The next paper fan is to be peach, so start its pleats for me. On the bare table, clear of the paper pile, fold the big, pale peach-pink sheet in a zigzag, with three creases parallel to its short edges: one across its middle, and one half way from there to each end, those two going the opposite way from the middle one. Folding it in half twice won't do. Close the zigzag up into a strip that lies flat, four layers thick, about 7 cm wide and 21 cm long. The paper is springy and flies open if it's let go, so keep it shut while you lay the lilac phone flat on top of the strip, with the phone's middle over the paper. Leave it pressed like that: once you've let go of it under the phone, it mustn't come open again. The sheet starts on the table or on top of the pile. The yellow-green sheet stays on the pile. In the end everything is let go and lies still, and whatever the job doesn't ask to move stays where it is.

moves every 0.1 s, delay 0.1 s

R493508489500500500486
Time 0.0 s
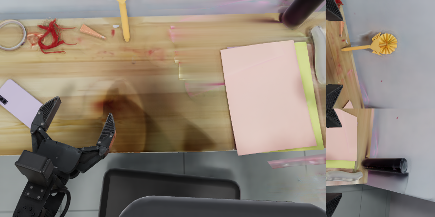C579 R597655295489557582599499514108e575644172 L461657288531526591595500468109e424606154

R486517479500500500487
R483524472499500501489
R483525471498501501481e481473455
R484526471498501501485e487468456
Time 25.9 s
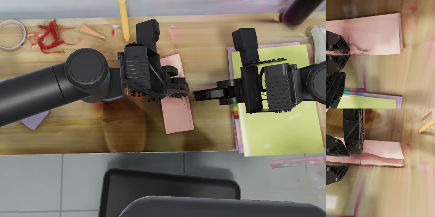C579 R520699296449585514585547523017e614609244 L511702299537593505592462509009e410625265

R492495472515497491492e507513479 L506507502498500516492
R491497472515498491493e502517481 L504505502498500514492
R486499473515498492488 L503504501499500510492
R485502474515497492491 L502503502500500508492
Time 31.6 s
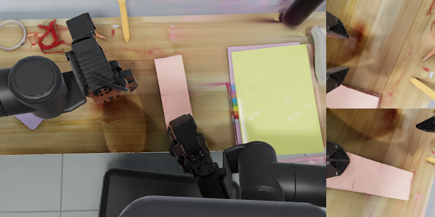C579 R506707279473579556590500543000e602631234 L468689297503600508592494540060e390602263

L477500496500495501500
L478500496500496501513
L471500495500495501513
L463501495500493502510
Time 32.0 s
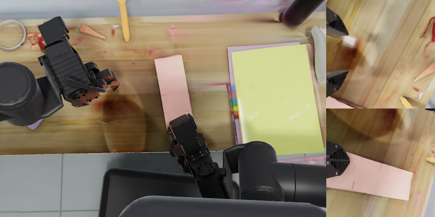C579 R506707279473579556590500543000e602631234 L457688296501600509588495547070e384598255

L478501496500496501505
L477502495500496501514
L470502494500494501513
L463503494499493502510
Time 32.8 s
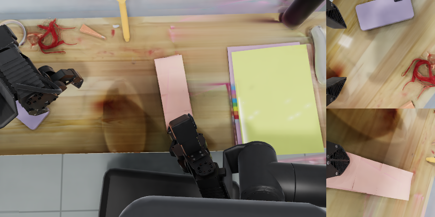C579 R506707279473579556590500543000e602631234 L434689295497599510579496561092e376588242

L475504496500495502500
L475505495499494502500
L470507495500492502500
L465508495500490503500
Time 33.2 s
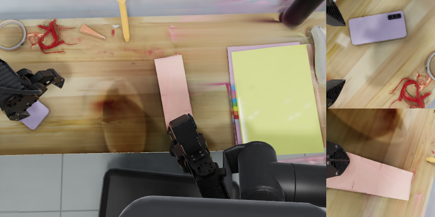C579 R506707279473579556590500543000e602631234 L422690294494599511573497568096e374584236

L476507495499493502500
L481508496500495501500
L484510497500496501500
L484510496499496501500
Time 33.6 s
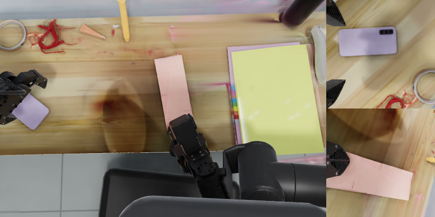C579 R506707279473579556590500543000e602631234 L413693293491599511566498575096e373582233

L488508497
L490507497499498501500
L492506497
L493506498500498501500
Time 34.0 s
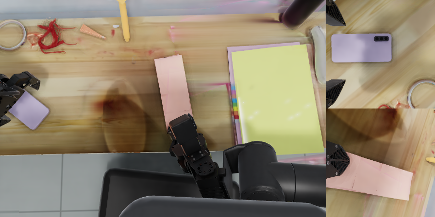C579 R506707279473579556590500543000e602631234 L409696293490599510564499577096e373581232

L493506498
L493506497500498500500
L494504498
L495503497
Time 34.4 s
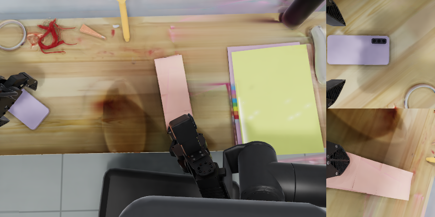C579 R506707279473579556590500543000e602631234 L406697293489599510562498579096e373582232

L498502498
L499502498
L499501498
L499501498
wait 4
L495508502
L491515505500501500500
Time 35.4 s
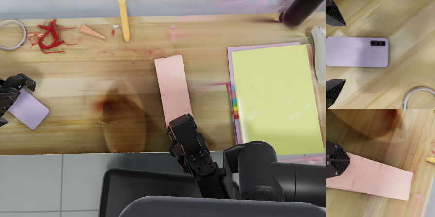C579 R506707279473579556590500543000e602631234 L405698293489599510561499579096e373582232

L492517504
L495515503
L498513502
L499507501
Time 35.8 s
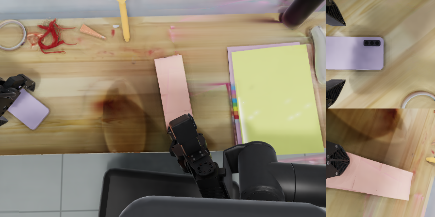C579 R506707279473579556590500543000e602631234 L402705294489599510562499579096e374584235

L499506501500501501496
L500507501
L501508501
L499507501
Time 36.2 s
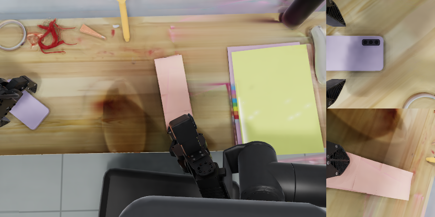C579 R506707279473579556590500543000e602631234 L402708294489599510562500578095e374586236

L499507501
L499506501
L500504501
hold
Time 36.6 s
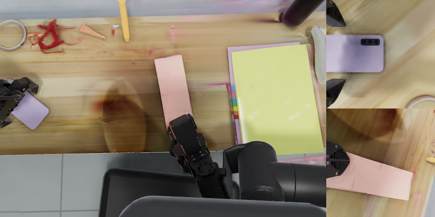C579 R506707279473579556590500543000e602631234 L402710294489599510562500578094e374587237

hold
L500499502
L500499502
hold
L500500501500500500463
L500500501500500499463
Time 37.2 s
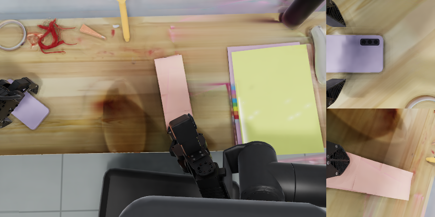C579 R506707279473579556590500543000e602631234 L402710294488599510562500578091e374587237

L500500501500500499470
L500499501500500500487
L500499500500500500488
L500499501500500500488
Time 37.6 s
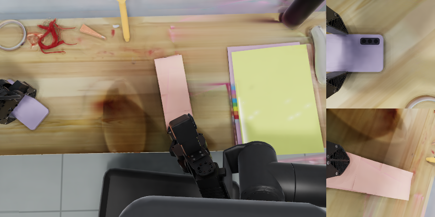C579 R506707279473579556590500543000e602631234 L402710294489599509562500578070e375587237

L501500501500500500488
hold
hold
hold
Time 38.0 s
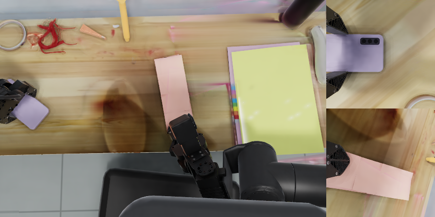C579 R506707279473579556590500543000e602631234 L402710294489599510563500578070e375587238

hold
L515487502500504500490
L530473503500507500490
L539476507501509499490
L537485507501510499490
L535490505501510499490
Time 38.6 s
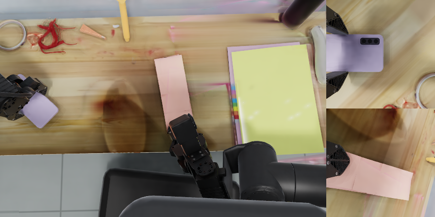C579 R506707279473579556590500543000e602631234 L413703295489599510570500572070e375587238

L536492505501509499490
L537493504500508500490
L537494505500507500490
L537494506501507499490
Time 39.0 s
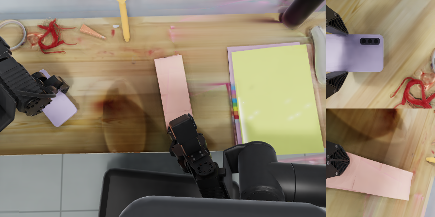C579 R506707279473579556590500543000e602631234 L427700296490599511578500563070e377591243

L537495505501508499490
L536495505500507499490
L536496505500507499490
L537496506501507500490e513521515
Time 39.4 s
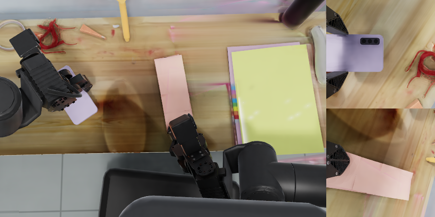C579 R506707279473579556590500543000e602631234 L443698298492599512584500554070e382598251

L536497505501506500490e514522514
L537499502500506499490
L535499504500507500490
L535498505500506499490
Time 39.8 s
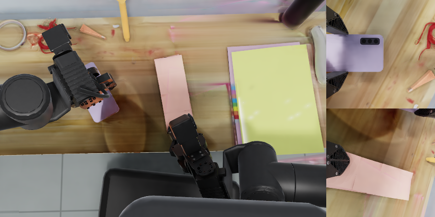C579 R506707279473579556590500543000e602631234 L456697299493599513588500547070e387605257

L535499505500506499490
L535500505500507500490
L534500505500507500490
L534500505500507500490
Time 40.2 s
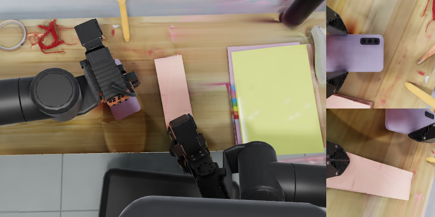C579 R506707279473579556590500543000e602631234 L471696300495599514592499539070e396611265

L535501505501508500490
L535501504501508500490
L534502504500508500490e527501523
L534502505500509500490e528497523
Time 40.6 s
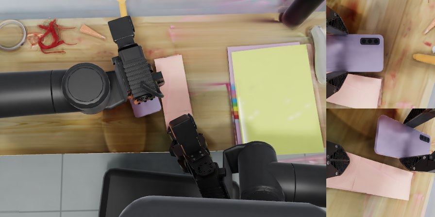C579 R506707279473579556590500543000e602631234 L485697301497599514596499528070e406615272

L530501506501508501490
L519502503500505501490
L515504502500503500490
L514505503e515495512
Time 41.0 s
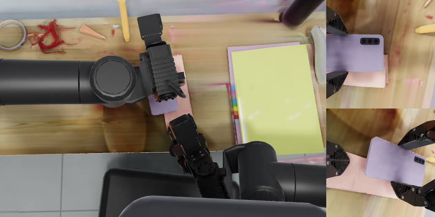C579 R506707279473579556590500543000e602631234 L496697303498599515598499520070e416614278

L515505502500502500490e516492513
L510504503
L509503502500502501490
L508503501
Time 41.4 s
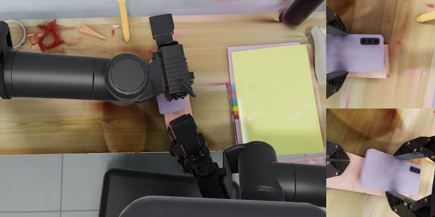C579 R506707279473579556590500543000e602631234 L501699303498599515598499518070e421613282

L507502501
L506503501e508490509
L506503500500501500490e509488510
L504501503
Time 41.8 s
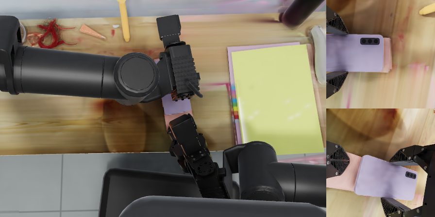C579 R506707279473579556590500543000e602631234 L504700303498599514599499517070e424612284

L502501501
hold
hold
hold
